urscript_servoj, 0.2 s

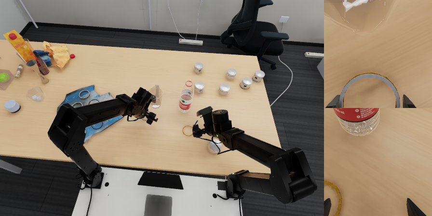R joints 24 71 25 3 -3 -6, 290 -172 39, 62 33 -71, 48 -88 0, 72. L joints -33 93 57 -28 -4 -5, 316 109 46, 38 -19 -91, -45 -89 0, 58. Camera -158 1 867, 54 3 -84, 6 -100 1
servoj([0.4135, 1.2354, 0.4415, 0.0495, -0.0515, -0.1067]) # right
rq_move(45) # right
servoj([-0.5714, 1.6176, 1.0009, -0.4817, -0.0669, -0.0938]) # left
rq_move(87) # left

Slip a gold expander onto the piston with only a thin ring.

servoj([0.5162, 1.2142, 0.4169, 0.0406, -0.0104, -0.0760]) # right
rq_move(124) # left
